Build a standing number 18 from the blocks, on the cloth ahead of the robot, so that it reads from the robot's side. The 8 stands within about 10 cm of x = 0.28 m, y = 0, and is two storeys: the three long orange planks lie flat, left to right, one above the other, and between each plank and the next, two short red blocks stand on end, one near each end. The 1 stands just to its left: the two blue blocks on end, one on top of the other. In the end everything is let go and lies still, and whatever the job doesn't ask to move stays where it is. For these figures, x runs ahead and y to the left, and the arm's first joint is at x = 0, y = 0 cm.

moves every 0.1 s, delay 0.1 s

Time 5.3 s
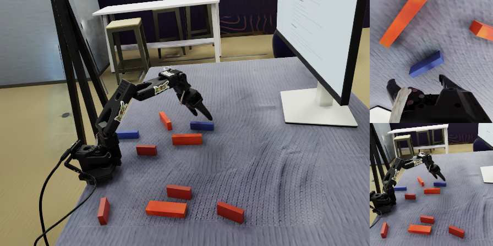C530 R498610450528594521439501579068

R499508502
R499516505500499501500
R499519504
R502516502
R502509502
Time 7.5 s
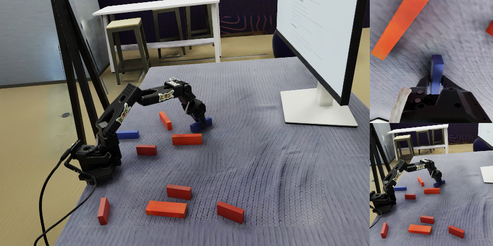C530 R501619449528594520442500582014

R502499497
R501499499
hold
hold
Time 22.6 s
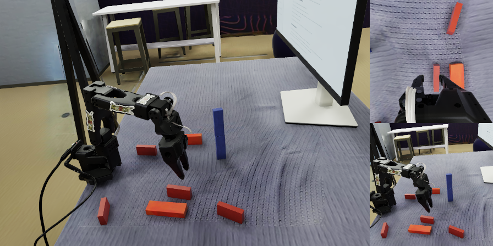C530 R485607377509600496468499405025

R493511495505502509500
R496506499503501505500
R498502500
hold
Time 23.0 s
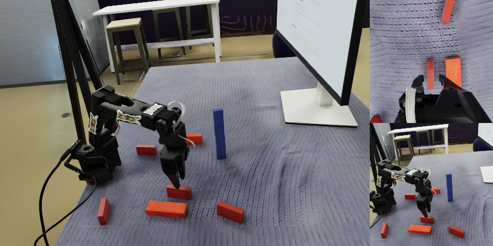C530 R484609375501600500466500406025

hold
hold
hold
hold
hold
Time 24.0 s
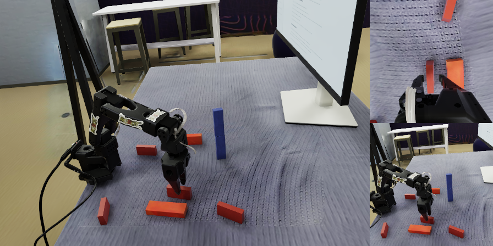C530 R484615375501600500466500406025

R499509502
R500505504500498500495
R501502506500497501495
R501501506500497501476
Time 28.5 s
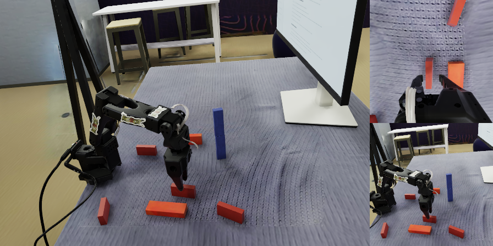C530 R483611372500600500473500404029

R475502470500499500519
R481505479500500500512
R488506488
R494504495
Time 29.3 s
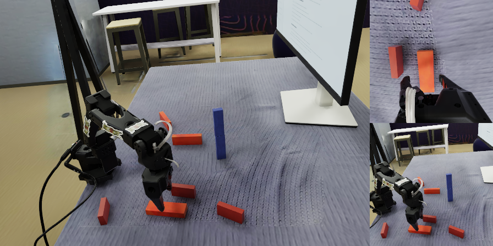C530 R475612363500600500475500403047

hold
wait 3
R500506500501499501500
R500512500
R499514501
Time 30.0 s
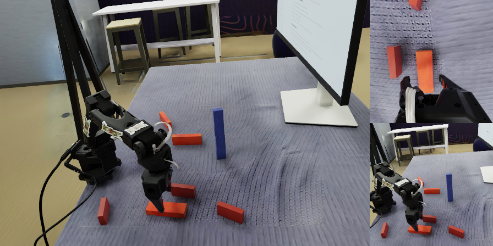C530 R475614362500600500475500403047

R499513501
R499509501
R499507501
R501504503500498500493
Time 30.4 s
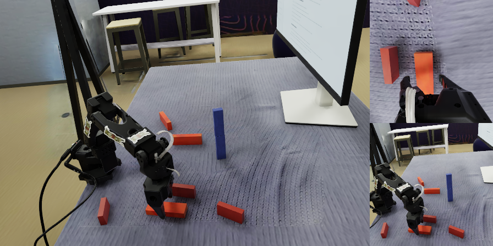C530 R475618362500600500475500403047

R502502506500497500493
R502500505500497500489
R502500504500498500493
R503499505500497500461
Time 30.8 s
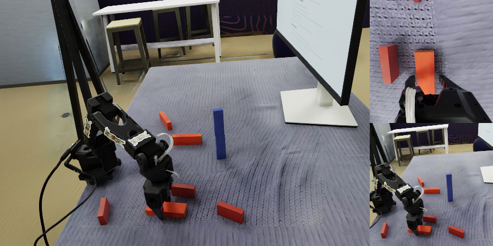C530 R474619363499600501476501403036

R503499506500497500464
R503499504500498500473
R503499502499498499473
R504490502499500499473
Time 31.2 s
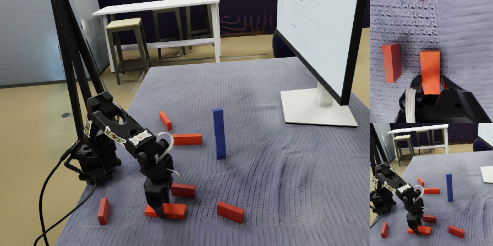C530 R474619364499600501477501403028

R505482502500502500490
R515479503500515500490
R525478502498527499490
R531484508498531499490
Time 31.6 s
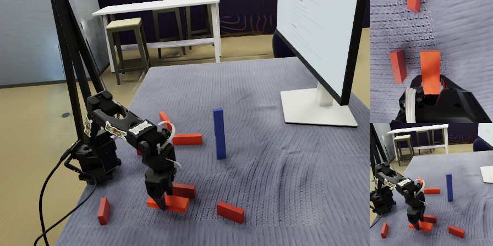C530 R479612365499600501456501410028

R534489512498535498490
R535495519498534497490
R533498524498532495490
R530501528499532495490
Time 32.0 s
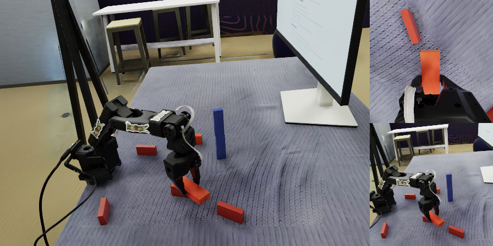C530 R492609371504600498415502447028

R527504528500533494490
R523507528501531495490
R520507527502530495490
R516507523502524496490
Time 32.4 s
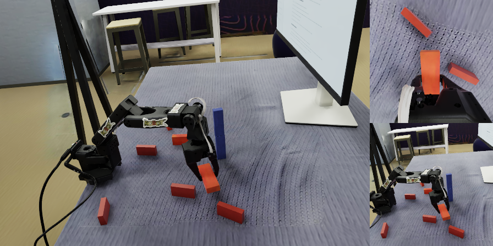C530 R501612381508600497400508496028

R513507519502519496490
R509507513502513497490
R506507511501508499490
R503504507501504500490
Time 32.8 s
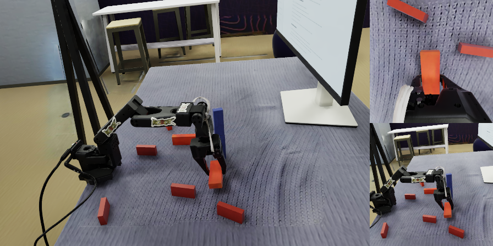C530 R504615386510599498402511519028

R503500505
R503498503
R503498503
R503498504
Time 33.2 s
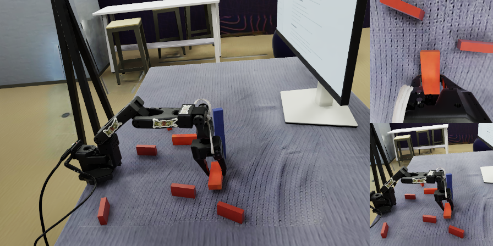C530 R505616386511599498403511519028

R502499504
R501500503
hold
hold
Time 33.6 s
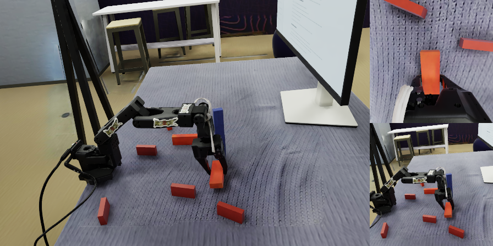C530 R505616387512599498402512519028

hold
hold
hold
R500503501
R501507502500501500490
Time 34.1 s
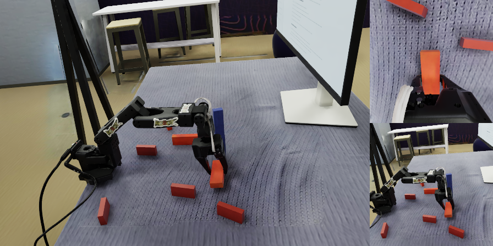C530 R506615387512599497403513519028

R500508502
R498508501
R498506500
R499504500500500502490
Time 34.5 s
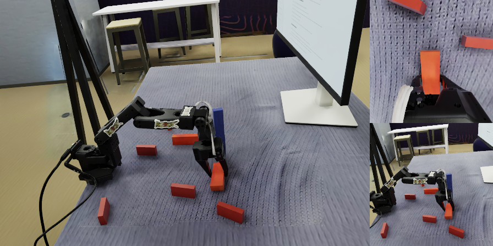C530 R506618388512599498403513519028

R499503500500501502515
R499501500500500501515
R499500500500500501512
hold
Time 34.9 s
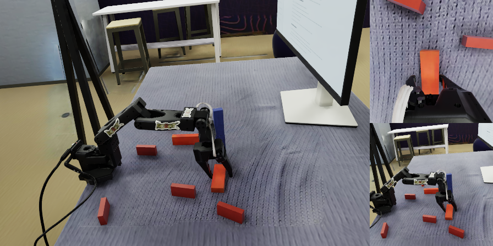C530 R506619388512599498403512520041

hold
hold
R497500500
R496500501
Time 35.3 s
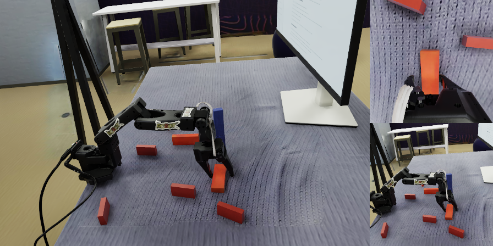C530 R505619388510599498403510520041

R497489500
R498478500
R495480505500497499500
R494486509499493498500
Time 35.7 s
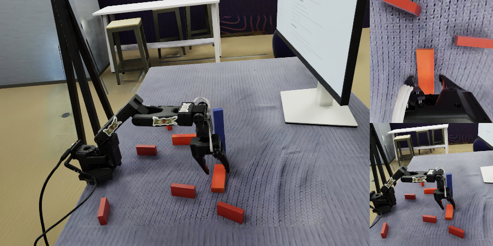C530 R504613389511599498403511520041

R485492520499484501500
R479495528499478502500
R470496537499469502500
R462496542498461503500
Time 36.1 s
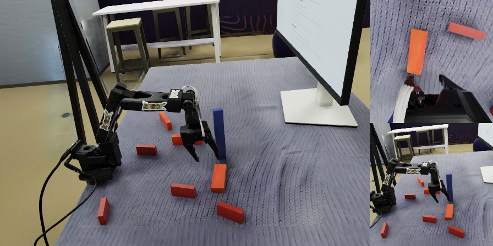C530 R495611400508600500401508487041

R456496541498456503492
R453497538498453503492
R453498530499454503489
R454499523499456502494
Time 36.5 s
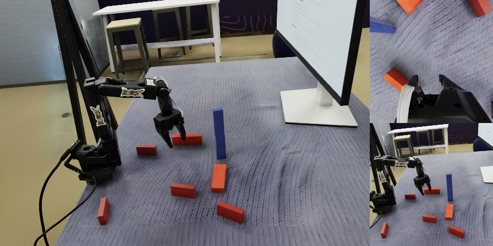C530 R476609416503600501431503427032

R462499514499464502500
R469500508499471502500
R478502503499480501500
R486503501499487501500
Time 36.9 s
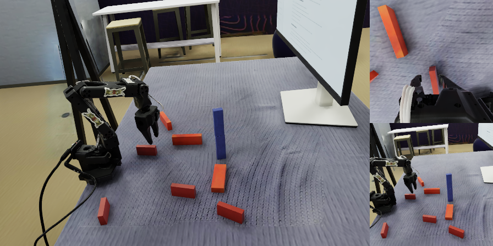C530 R463609421501600501469501405029

R493502500500493501500
R497501500
R499500499
hold
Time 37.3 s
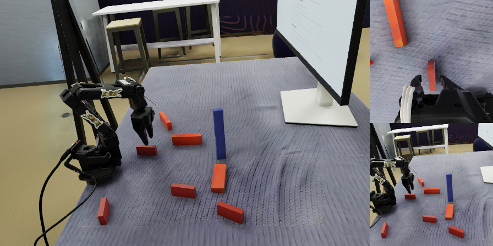C530 R461609421501600501474501403029

hold
R499507499
R498514499500499501500
R499517500
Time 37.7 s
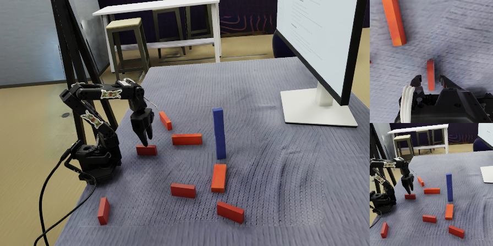C530 R461612421501600501475501403029

R499517500
R499512500
R499508499
R500505501500498500491
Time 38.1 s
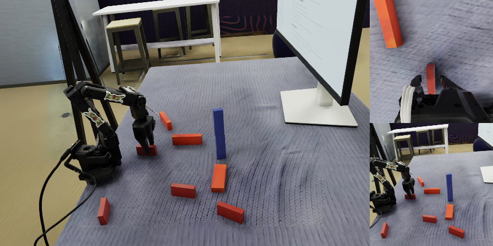C530 R460617421500600500475500403029

R500502503500498500491
R501501504500497500475
R501500504500497500479
R501500503500499500489
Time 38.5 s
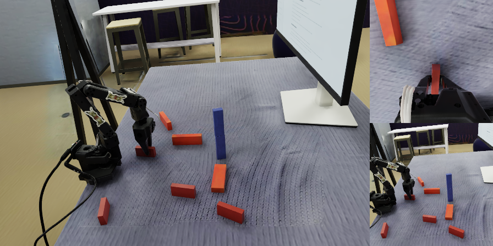C530 R460618421499600500478499402012

R501500502500499500489
R505492501502500497489
R508483500503501495490
R529480498511501478490
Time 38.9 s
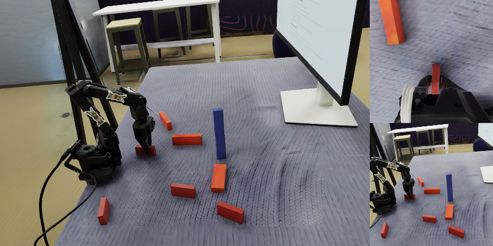C530 R460615422501600501480501402012

R547481495516500462490
R550484486511502457490
R548485480505503456490
R540487476499505462490
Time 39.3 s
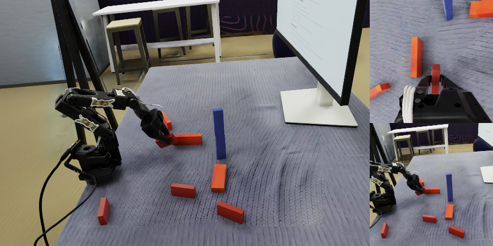C530 R481607419558579518492528404012

R532489475496506468490
R526492477494505473490
R522496478493506477490
R521497478492506479490
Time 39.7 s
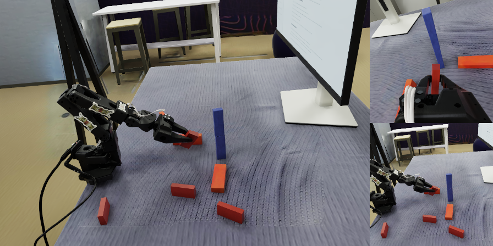C530 R494602410589545510499524403012

R520499477490506481490
R522498477489507480490
R525498476488507479490
R522502478489507482490
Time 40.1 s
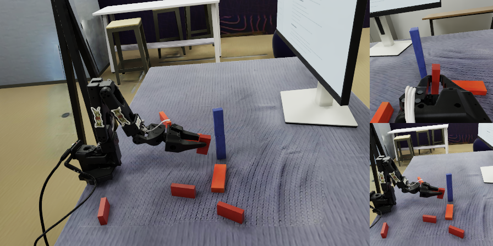C530 R503602402598518498496509400012

R518503481491506485490
R512504486493504490490
R508504490496503494490
R504502494498502497490
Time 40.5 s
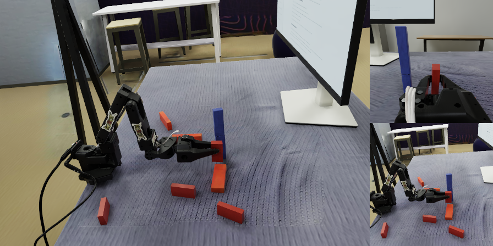C530 R509604397600503492492500400012

R502499495
R501498496
R501497496
R501498496
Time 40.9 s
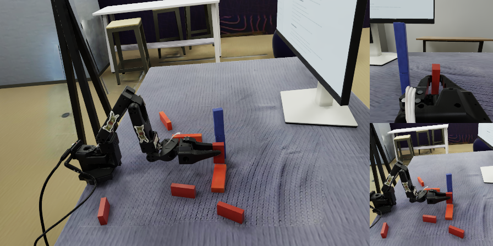C530 R509604397600503492492500400012

R501498496
R501498497
hold
hold
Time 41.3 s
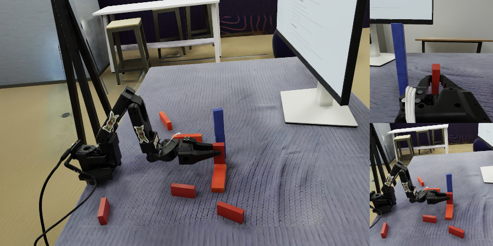C530 R509604396600502491491499400012

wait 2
R500505502
R499509504501498500490
R499509503
R500506503
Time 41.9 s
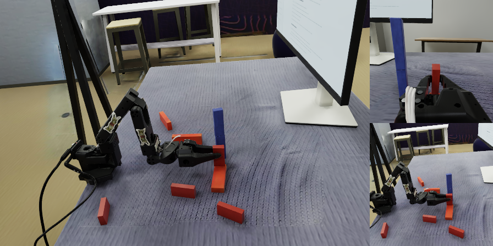C530 R509606396600502491491499400012

R500505503
R500504503
R501502502500499500515
R500501502500499501515
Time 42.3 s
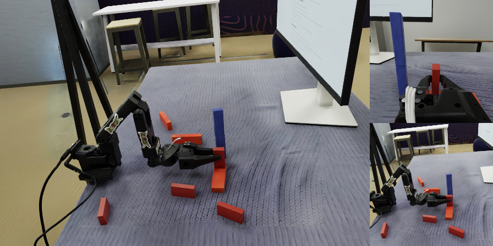C530 R509607396600501491491499400013

R500502502501499501512
R500502503
R500501503
hold
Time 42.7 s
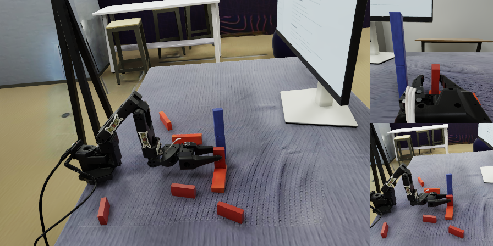C530 R509607396600501491491499400025

hold
R498500497500501500500
R496499494500502500500
R489494497500502502500
R482490499500501503500
R480491493501504507500
R479495486502507513500
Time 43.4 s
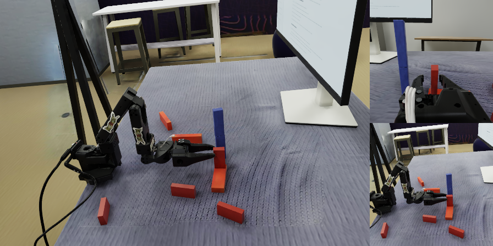C530 R503604395599505489489499401025

R484499480503509517500
R490502477504510519500
R496502476505510519500
R499502477506510518500
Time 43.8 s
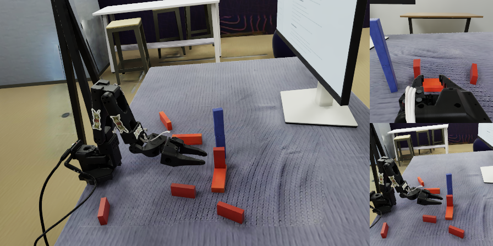C530 R498606387590537477476500403025

R505500475507510517500
R509499473507510518500
R510499471509510519500
R511501470510511519500
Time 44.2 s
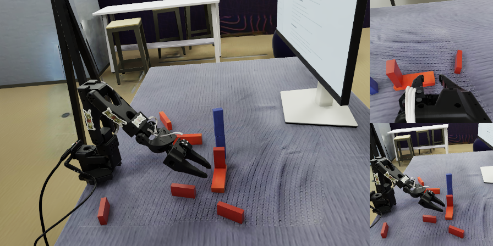C530 R501607377572563472463500407025

R508503470510510518500
R507503472510510517500
R505503475509509514500
R504502479507507512500
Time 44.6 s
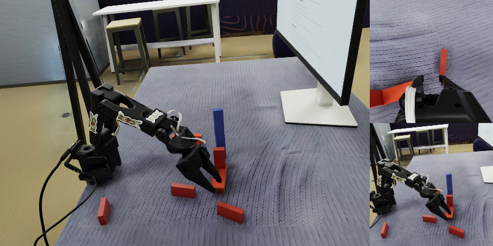C530 R505608366549583474451502413025

R502502484506505509500
R501502487504505505500
R500503491503503503500
R500503494502502502500
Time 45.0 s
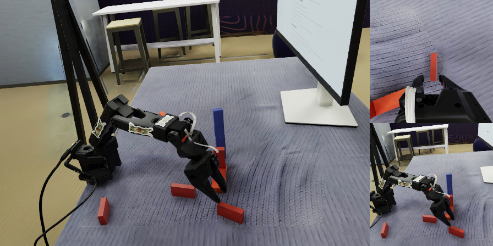C530 R506609361539589477447502415025

R499503497
R499501498
R498500498
R499500498
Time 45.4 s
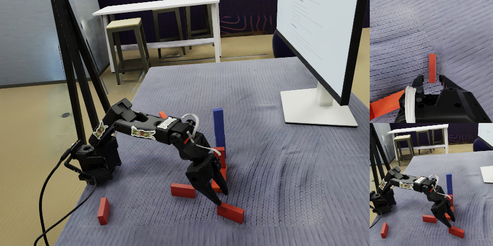C530 R506610360538590478447502416025

R498500498
R498501498
hold
hold
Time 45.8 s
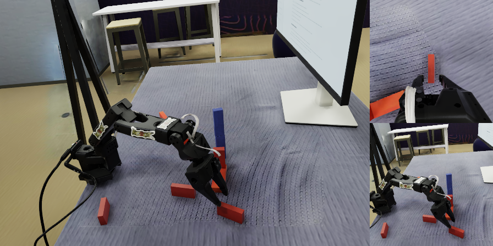C530 R506610360538590477446502416025

hold
R501507499
R502514497501501501500
R503517497
R505514497
